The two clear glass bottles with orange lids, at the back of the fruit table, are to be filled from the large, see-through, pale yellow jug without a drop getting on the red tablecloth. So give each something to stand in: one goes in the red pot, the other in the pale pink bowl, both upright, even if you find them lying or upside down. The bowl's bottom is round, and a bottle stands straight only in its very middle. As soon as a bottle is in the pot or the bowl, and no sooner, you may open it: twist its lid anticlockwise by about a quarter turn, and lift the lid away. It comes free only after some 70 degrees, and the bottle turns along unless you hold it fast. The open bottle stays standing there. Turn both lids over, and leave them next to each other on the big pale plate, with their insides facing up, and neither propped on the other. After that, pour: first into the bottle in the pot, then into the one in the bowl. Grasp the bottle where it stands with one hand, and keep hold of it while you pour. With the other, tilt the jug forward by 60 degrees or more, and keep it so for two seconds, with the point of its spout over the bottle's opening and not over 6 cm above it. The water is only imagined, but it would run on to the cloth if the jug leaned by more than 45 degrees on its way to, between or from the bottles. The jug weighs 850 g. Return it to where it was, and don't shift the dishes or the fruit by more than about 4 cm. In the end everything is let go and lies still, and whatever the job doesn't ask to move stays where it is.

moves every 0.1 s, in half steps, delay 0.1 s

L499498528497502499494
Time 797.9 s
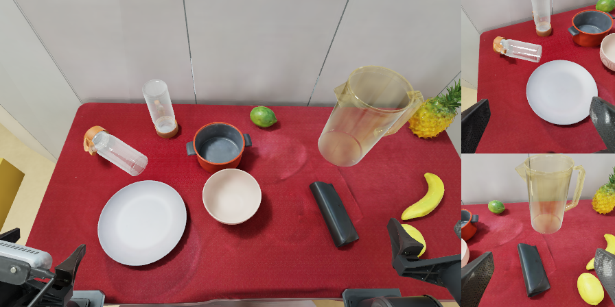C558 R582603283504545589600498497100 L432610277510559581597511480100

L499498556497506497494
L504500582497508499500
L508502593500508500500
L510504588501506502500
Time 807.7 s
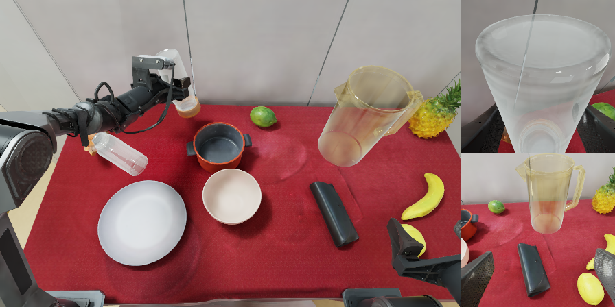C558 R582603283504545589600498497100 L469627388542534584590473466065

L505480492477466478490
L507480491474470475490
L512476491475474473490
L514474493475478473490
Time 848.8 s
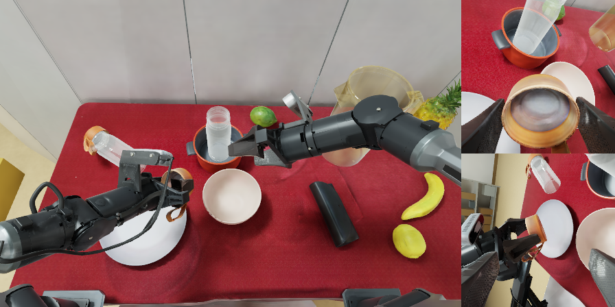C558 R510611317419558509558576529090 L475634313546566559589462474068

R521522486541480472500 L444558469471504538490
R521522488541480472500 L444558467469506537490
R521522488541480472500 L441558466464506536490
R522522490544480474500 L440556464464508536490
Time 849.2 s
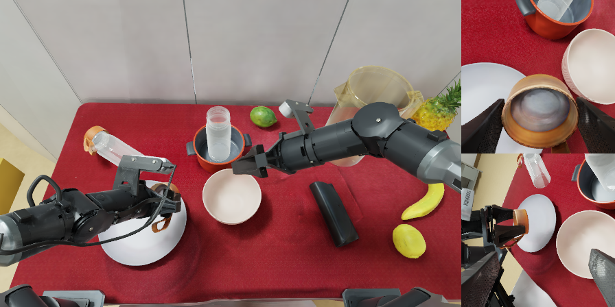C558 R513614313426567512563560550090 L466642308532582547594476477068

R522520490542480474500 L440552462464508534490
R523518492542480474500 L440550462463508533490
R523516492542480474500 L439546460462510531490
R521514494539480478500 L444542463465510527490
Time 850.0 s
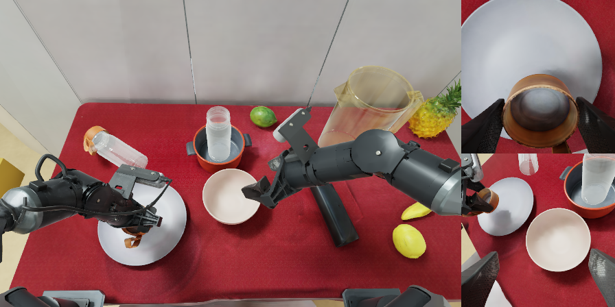C558 R518619310438575523559525576090 L450653299509598516597496474068

R513504500522490490500 L473518478481504511490
R511502500518492491500 L477514483484504510490
R511502500520490491500 L477514485486504509490
R513504500521488488500 L477514485486504509490
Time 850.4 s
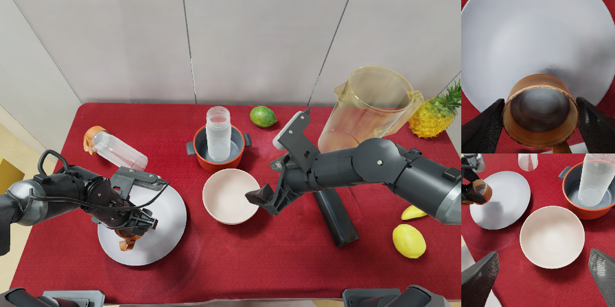C558 R520620309441576526556516581090 L447655297505600508596498474068

R514506497525488487500 L477514485486504509490
R513504500522490490500 L482510485488504507490
R511504500518492491500 L485508488491504505490
R510502503516492492500 L490506491493504505490
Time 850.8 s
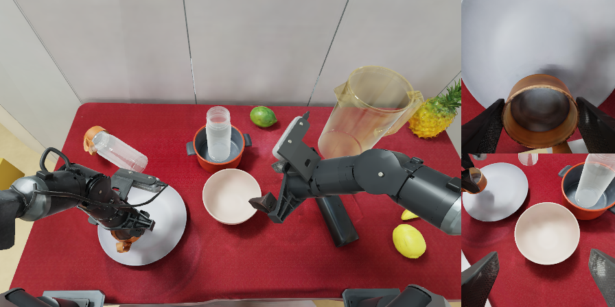C558 R521622308443577529552507585090 L445656296502600504596499473068

R508500504513494495500 L491506493495504504490
R506498504511496496500 L493506492495502504490
R504496505508498497500 L493506492495502504490
R502496506508500499500 L494506494
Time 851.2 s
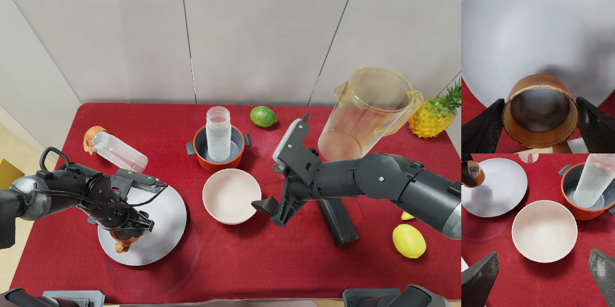C558 R522622307444577530550502587090 L445656295502600503596499473068

R502494506506500500500 L494504496
R502494506506500500500 L497502497
R501496504
R501498504
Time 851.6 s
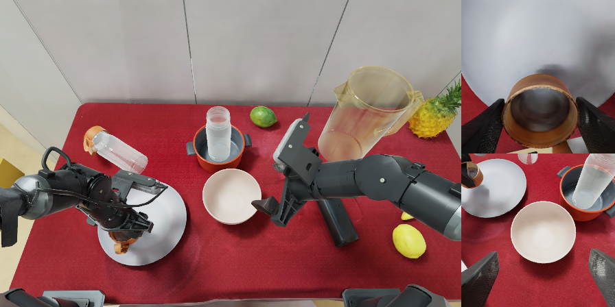C558 R522622308444577531550501587090 L444657295501600502596500472068

hold
hold
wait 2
L500514500
L501530502502502499490
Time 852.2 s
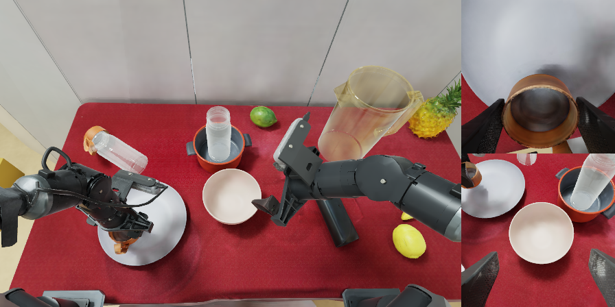C558 R522622308444576532550500587090 L444657295500600501596500472068

L501542504
L503548509506502498490
L504542511506500498490
L505534509506500498490
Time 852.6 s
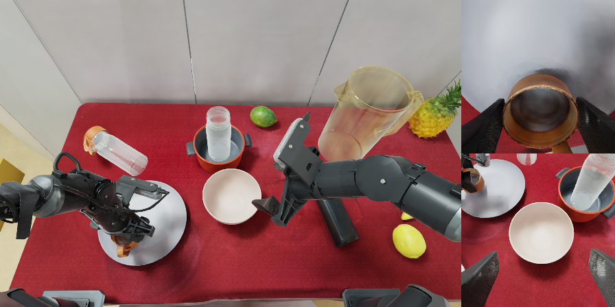C558 R522622308444576532550500587090 L444663294500600500596500471068

L505522507
L504514505
L501508504
L501504504
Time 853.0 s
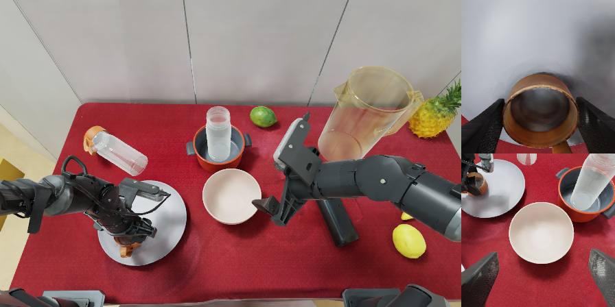C558 R522622308444576532550500587090 L444667295500600501596500471068

L501502504503500497518
L503502503503500497518
L503502501502500499514
hold
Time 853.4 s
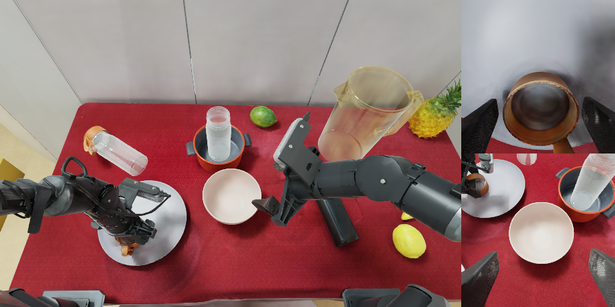C558 R522622308444576532550500587090 L444667295500600502595500470084

hold
hold
hold
L501480502
